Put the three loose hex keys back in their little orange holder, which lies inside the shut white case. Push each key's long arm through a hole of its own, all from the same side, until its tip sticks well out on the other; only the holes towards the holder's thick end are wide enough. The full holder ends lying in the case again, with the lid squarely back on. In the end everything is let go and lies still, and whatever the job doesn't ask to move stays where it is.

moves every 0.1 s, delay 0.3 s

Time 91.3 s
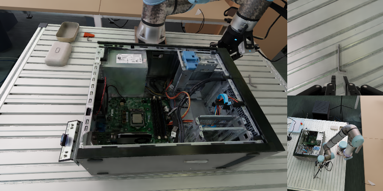C553 R590610379500600500594500465018

R504510509
R504509508
R503508508
R503507507
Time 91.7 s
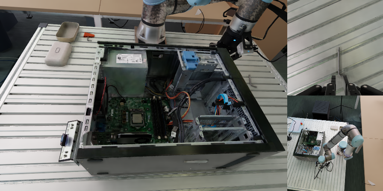C553 R591612381500600500594500465018

R503507506
R503506506
R503506505
R502505505
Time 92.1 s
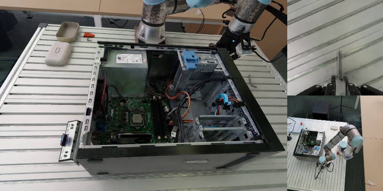C553 R592614383500600500594500465018

R502505504
R502504504
R502504504
R501503503
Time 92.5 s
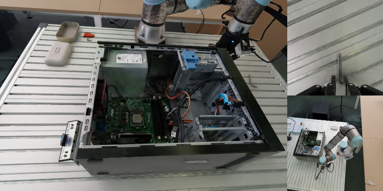C553 R593616384500600500594500465018

R501503502
R501504502
R501504501
R501505501
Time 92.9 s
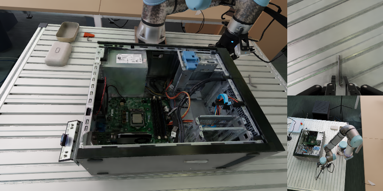C553 R593616385500600500594500465018

R500505501
R500505500
R500505500
R500505500
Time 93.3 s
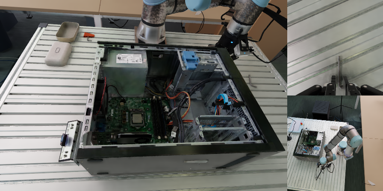C553 R593617385500600500594500465018

R500504500
R500503500
R501502500
R501501500
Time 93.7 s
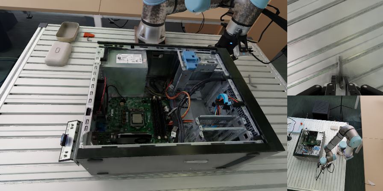C553 R593618385500600500594500465018

hold
hold
hold
hold
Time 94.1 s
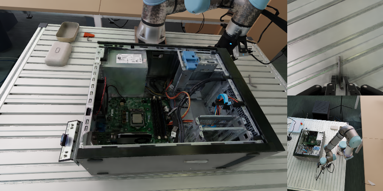C553 R593619385500600500594500465018

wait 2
R500500500
R500500500500500500482
R500500500500500500482
R500500500500500500482
hold
R500500500500500500491
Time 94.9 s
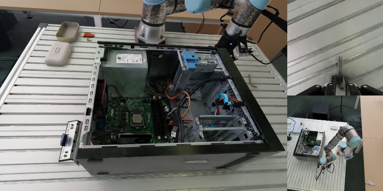C553 R593619385500600500594500465018

R499500500
R499500500
R499500500
hold
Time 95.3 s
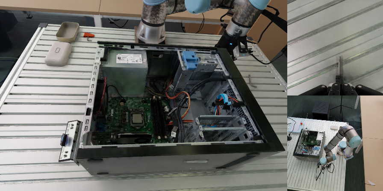C553 R593619385500600500594500465002

hold
R500501501
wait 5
R500493500
R500486500
R490464498501497500498
R483444495500495499498
R469432492500493499498
R458426490500492499498
R449426488500491500498
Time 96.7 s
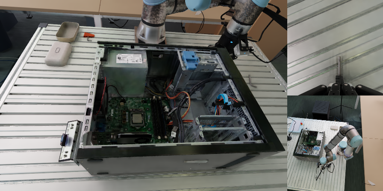C553 R592616386500600500594500466002

R458444491500493500498
R455445491500493500498
R451445490499493500498
R444441488499492500498
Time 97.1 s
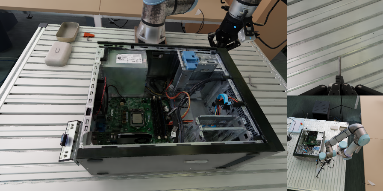C553 R584599383500600501596500472002

R438437486499492500498
R451450489500493500498
R449449489500493500498
R445448489500493500498
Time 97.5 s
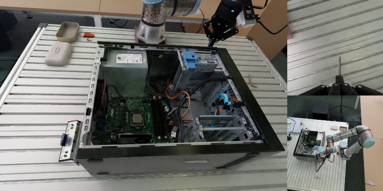C553 R572586381500600500597500477002

R438442487500492500498
R433439486500492500498
R447452490500494500498
R446452490499493500498
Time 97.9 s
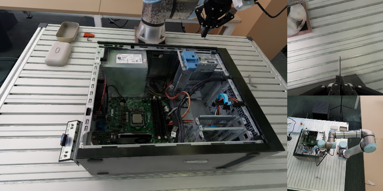C553 R559573378500600501599500483002

R445451490499493500498
R439447488499492500498
R434443487500491500498
R432441486500491500498
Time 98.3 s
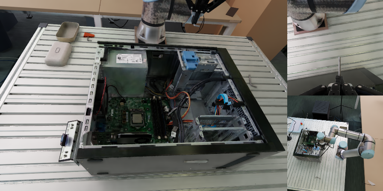C553 R545561374501600501599500489002

R447455490500493500498
R446454489500493500498
R443453489500493500498
R437448487500492500498
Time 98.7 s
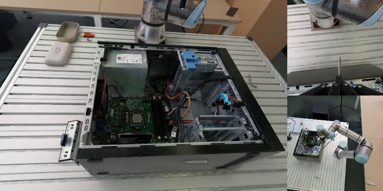C553 R530548371501600500600499496002

R432445486500492500498
R447457490500493500498
R463470494500495500498
R479482497
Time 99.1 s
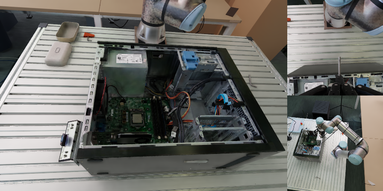C553 R516537368501600500600499502002

R489491499
R495495499
R497497500
R499498500
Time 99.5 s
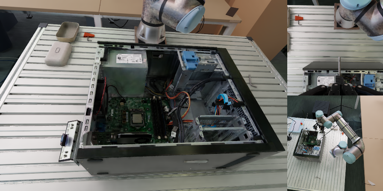C553 R506529366501600500600499507002

hold
hold
hold
hold
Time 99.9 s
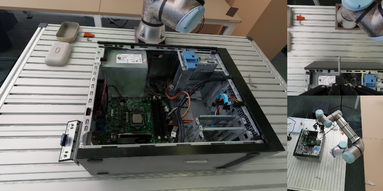C553 R505528366501600500600499508002

hold
R497504499
R485512495
R467526490
R445543486
R424561486
R406579492
R423566496
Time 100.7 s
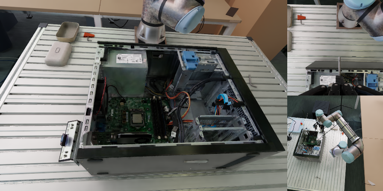C553 R502530365501600500600499508002

R414577507
R409588520500501500498
R427573520
R422585533
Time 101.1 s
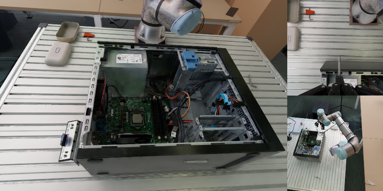C553 R483546362501600500600499508002

R423594548
R440577542
R441585555
R449589565
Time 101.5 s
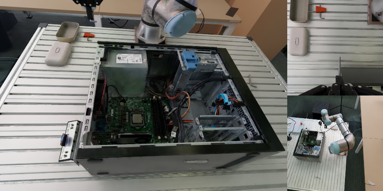C553 R463565366501600500600499507002

R455594575
R468574561
R478571563
R487565560
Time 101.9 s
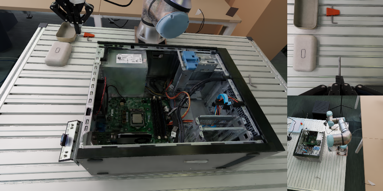C553 R448585378500600500600500507002

R493561558
R498552551
R501539539
R503526526
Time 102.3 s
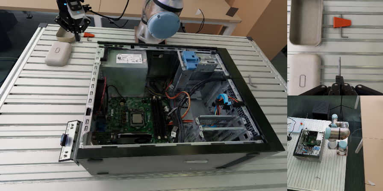C553 R441603394500600500600500507002

R502515515
R502508508
R501504504
R501502502
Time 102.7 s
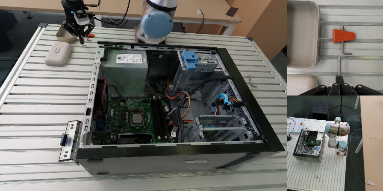C553 R440614404500600500600500507002

R501501501
R501501501
hold
hold
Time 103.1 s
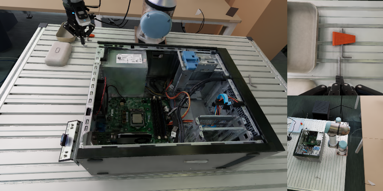C553 R441615405501600500600499507002

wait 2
R499503504
R498506508
R498508512
R498509514
R498509514
R499507511
R499505511
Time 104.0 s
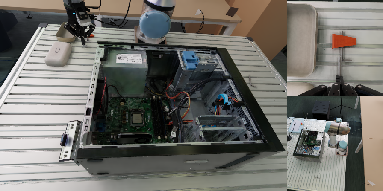C553 R441616407501600500600499507002

R499503510
R499502509
R499501507
R500500505
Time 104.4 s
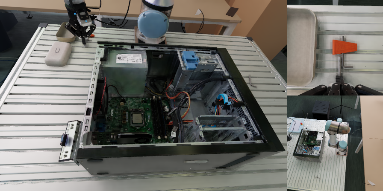C553 R440618410501600500600499507002

R499500504
R499499503
R498500503
R498500502
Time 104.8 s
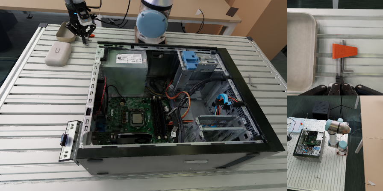C553 R440618412501600500600499507002

R499500502
R499500502
R499500504
R499500505
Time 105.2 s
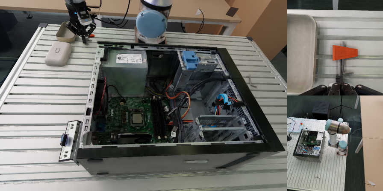C553 R440619413501600500600499507002

R500500506
R500500506
R500500506
R500499506
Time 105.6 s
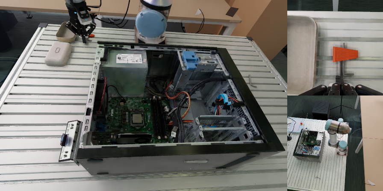C553 R440619413501600500600499507002

R500499505
R500499505
R500499504
R499500504
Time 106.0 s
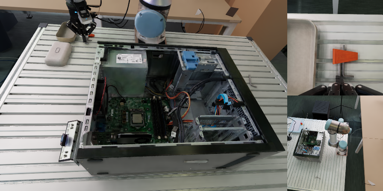C553 R440619415501600500600499507002

R499500504
R499500504
R500500504
R500500504
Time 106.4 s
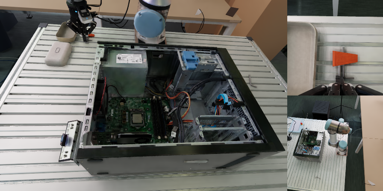C553 R440619416501600500600499507002

R500500504
R500499504
R500499504
R500499503
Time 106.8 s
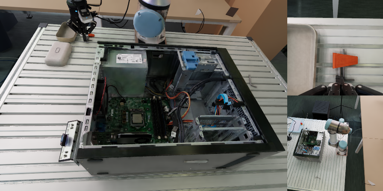C553 R440619417501600500600499507002

hold
hold
hold
hold
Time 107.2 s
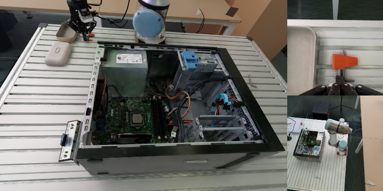C553 R440619418501600500600499507002

hold
R500500500499500501514
hold
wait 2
R499500499500500500496
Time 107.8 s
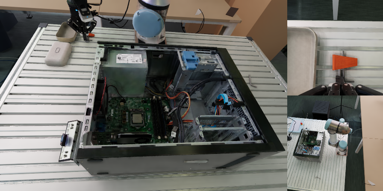C553 R440618418501600500600499507002

R499500499500500500490
R499500500500500500490
R500500500500500500490
hold
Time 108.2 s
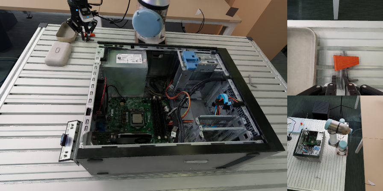C553 R440618418500600499600500507016

hold
hold
hold
hold
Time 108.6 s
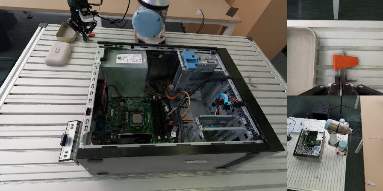C553 R440618418500600499600500507006

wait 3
R500495500
R500489500
R499489494
R498491488
R497494482
R497496478
R497497477
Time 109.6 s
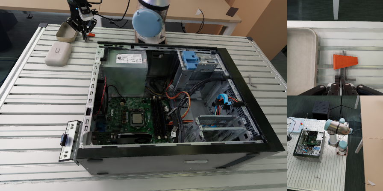C553 R439617418500600499600500507006

R498499478
R499500479
R500503485
R500506490
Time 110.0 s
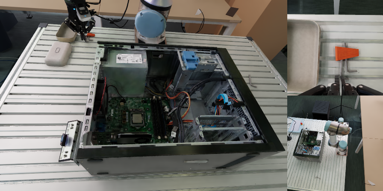C553 R439615413500600499600500507006

R500509494
R500511497
R501510499
R501508501
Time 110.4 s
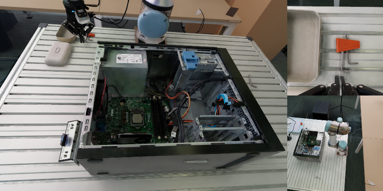C553 R439616409500600499600500507006

R501506507
R500504513
R500502518
R500502517
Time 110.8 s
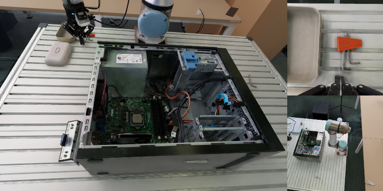C553 R438618409500600499600500507006

R500501519
R500501520
R500500518
R500500514
